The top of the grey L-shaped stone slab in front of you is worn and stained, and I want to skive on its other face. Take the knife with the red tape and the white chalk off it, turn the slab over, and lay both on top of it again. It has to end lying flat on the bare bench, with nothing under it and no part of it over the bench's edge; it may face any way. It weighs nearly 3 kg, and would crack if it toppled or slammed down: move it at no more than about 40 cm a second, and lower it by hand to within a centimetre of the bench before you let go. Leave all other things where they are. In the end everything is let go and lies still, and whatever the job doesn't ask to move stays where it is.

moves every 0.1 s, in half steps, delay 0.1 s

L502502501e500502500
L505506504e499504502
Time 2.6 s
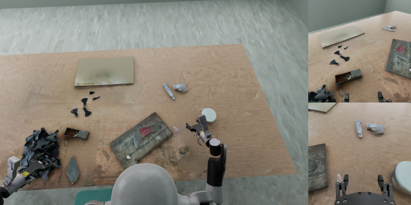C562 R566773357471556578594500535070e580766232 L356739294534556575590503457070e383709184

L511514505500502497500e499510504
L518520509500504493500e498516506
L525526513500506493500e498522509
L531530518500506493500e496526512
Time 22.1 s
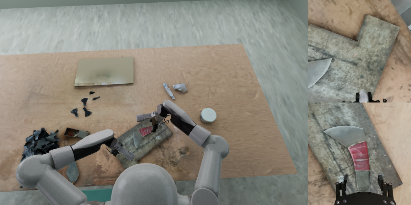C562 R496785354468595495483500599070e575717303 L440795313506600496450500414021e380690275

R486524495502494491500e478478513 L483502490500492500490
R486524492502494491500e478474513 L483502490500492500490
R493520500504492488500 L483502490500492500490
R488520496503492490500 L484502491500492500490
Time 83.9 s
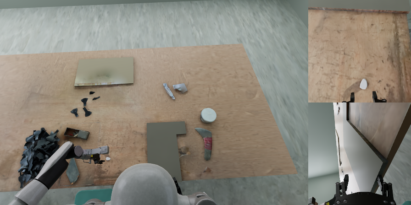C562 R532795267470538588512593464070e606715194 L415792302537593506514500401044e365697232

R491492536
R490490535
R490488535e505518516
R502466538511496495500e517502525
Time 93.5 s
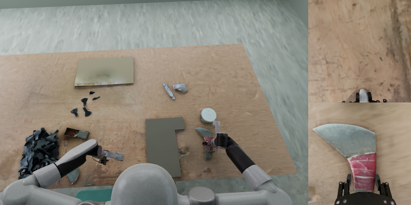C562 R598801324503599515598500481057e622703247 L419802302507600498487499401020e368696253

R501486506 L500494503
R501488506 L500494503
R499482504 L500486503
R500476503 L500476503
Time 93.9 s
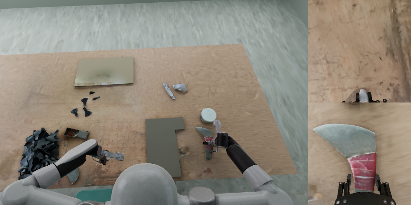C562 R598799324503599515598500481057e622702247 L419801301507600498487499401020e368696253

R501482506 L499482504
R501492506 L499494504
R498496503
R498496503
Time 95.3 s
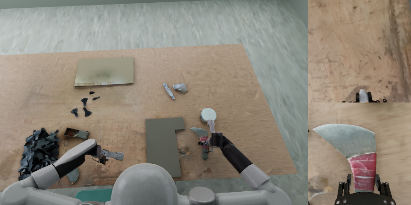C562 R587796324503599515599499490057e622704248 L419799302507600499487500401020e368696252

R422500495500482503490
R451500496502490501490
R449500495500490500490
R439502495498486499490
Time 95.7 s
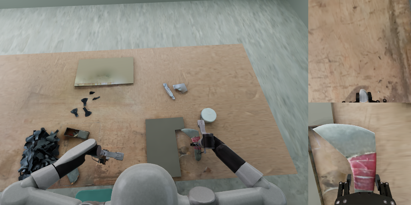C562 R575796323501599516600499499057e621710252 L419799302507600499487500401020e368696252

R414502492499482504490
R419500493500482503490
R422500492499482502490
R419500493499482502490
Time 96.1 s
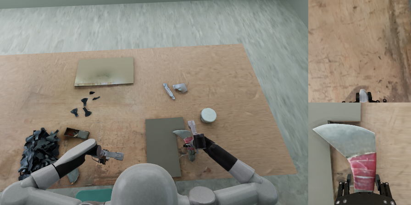C562 R561796322499599515599499510057e618716258 L419799302507600499487500401020e368696252

R419500493500482503490
R417500491500480503490e475516548
R420500491500482500490e473510554
R451496499503488500490
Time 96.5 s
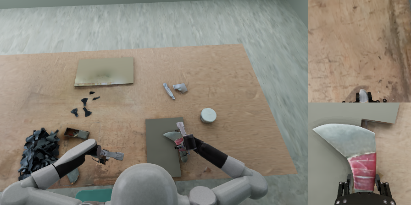C562 R546797320497599515597500522057e613722266 L419799302507600499487500401020e368696252

R450498498502488501490
R438502494500486500490
R420502491499482502490e463502557
R435516494499484502490e468494551
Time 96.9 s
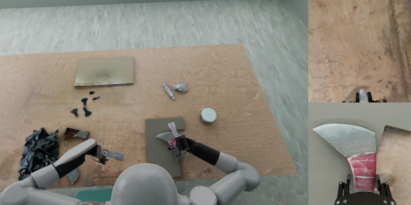C562 R534797319496599515595500531057e608726273 L419799302507600499487500401020e368696252

R452526502502488501490
R476528499
R489524492
R498514496498500499514e499484512
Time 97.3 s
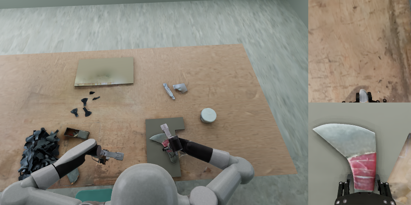C562 R527801319494599515593500537057e603726279 L419799302507600499487500401020e368696252

R496506495498500499513e498482513
R500504497500498500511
R500504497
R502504494
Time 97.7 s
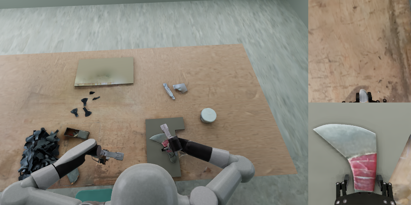C562 R526802320494599515593500537068e603724281 L419799302507600499487500401020e368696252

R499504492
R499504494
hold
hold
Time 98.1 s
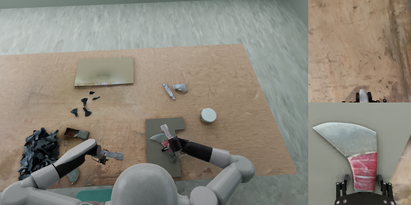C562 R526802319494599515593500537068e603724280 L419799302507600499487500401020e368696252

R500478500
R503456500
R523438512504498501500
R541432518509496502500e539434477
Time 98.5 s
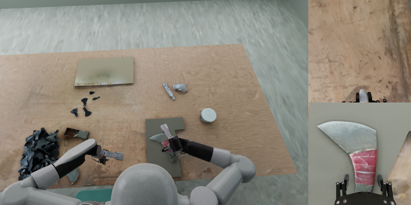C562 R527797318494599514592501538068e605721280 L419799302507600499487500401020e368696252

R555430520512498504500e547428463
R559428521512498504500
R538458516507500500500
R514486508
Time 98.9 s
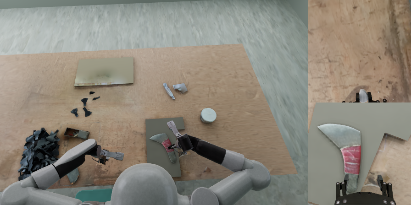C562 R537784321491598520591500540068e612711273 L419799302507600499487500401020e368696252

R500498500
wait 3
L500500507e502500507
L497502525500498503490e508498523
L496504546500494507490e516498546
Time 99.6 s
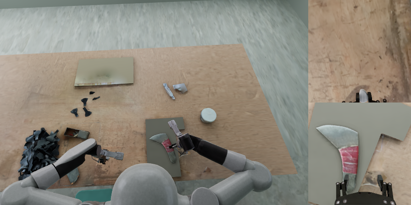C562 R537783321491598520592500540068e613710272 L419799303506600499488500401020e369696253

L499506569501490508490e528498567
L509508589503488510490e539500583
L522506605505486511490e553502596
L544504616506484509490e569506602
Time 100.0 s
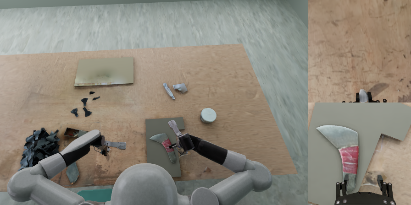C562 R537783321491598520592500540068e613710272 L419800319500600501497501400020e375695267

L566502620507482508490e585512604
L593500617506482505490e597516601
L617498608504482501490e610520593
L637496593505482496490e620522580
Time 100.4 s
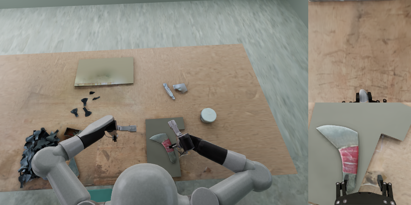C562 R537783321491597520592500540068e613710272 L433799343495600505512506401020e392697286

L653496575505482494490e625524567
L661494554500482493490e625526552
L662494532497484490490e623526538
L655496512497486488490e611522524
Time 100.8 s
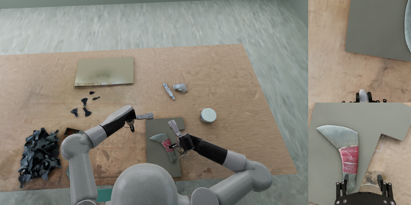C562 R537783321491597520592500540068e613710272 L464797358499600507527507404020e416702299

L636496500495488489490e597520514
L613496491494490491490e582518506
L588498485493492492490e562512501
L551500491496496495490e537508500
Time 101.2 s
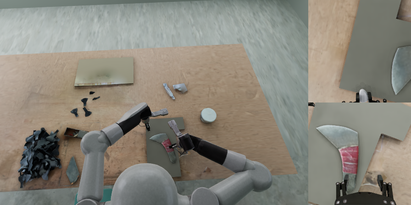C562 R537783321491597520592500540068e613710272 L489796358505600504535501407020e434705302

L522502494e516504499
L504502498
hold
hold
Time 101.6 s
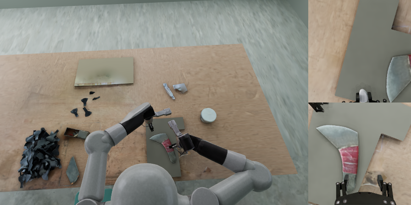C562 R537783321491597520592500540068e613710272 L494796357507600503537500407020e438706302

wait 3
L501510498
L501518498
L501524498
L500524500
L500522500
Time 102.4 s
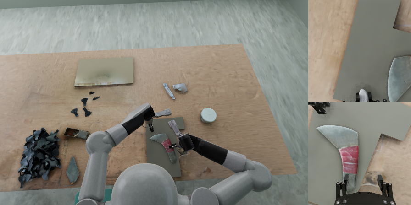C562 R537783321491597520592500540068e613710272 L494799357507600502537500407020e439708302

L500520500
L500512500500500503523
L498504499500500503523
L500500500500500500519
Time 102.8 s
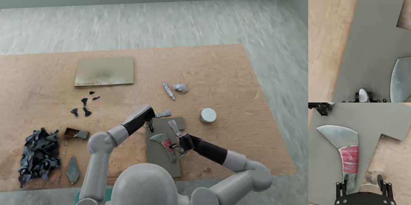C562 R537783321491597520592500540068e613710272 L494802357507600502537500407030e440709302

L500500500500500500505
hold
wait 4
L500490500
L500478500
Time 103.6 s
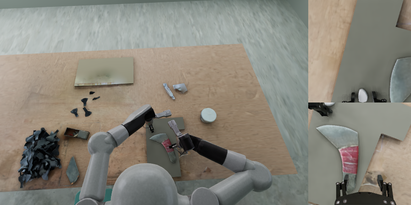C562 R537783321491597520592500540068e613710272 L494802357506600502537500407042e440709302

L499470502
L499470502
L499472502502500494500
L500472500504500488500
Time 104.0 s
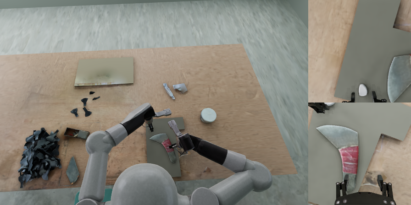C562 R537783321491597520592500540068e613710272 L493797357507600503537500407042e438706302

L494472501505500486500e448476499
L493470500505500486500e450474498
L489482505505500494500
L497494500
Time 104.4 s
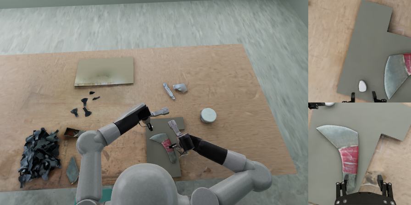C562 R537783321491597520592500540068e613710272 L492792357515599506537500407042e430703302

L504498498
hold
hold
hold
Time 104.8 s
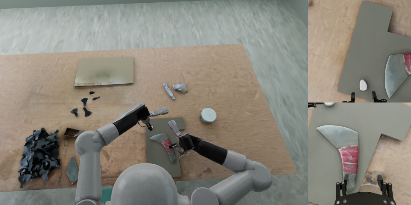C562 R537783321491598520592500540068e613710272 L492791357516599506537500407042e428703302

hold
hold
hold
hold
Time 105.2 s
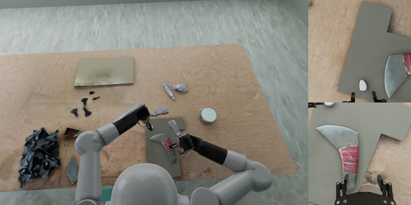C562 R537783321491598520592500540068e613710272 L492791357516599506537500407042e428703302

hold
hold
hold
hold
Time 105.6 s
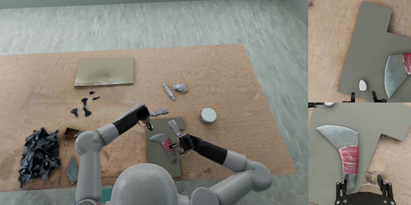C562 R537783321491598520592500540068e613710272 L492791357516598506537500407042e428703302

hold
hold
hold
hold
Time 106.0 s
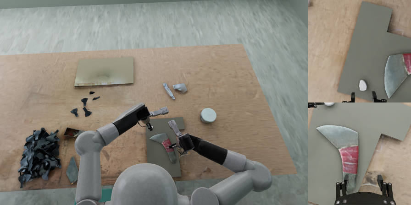C562 R537783321491598520592500540068e613710272 L492791357516598506537500407042e428703302

done
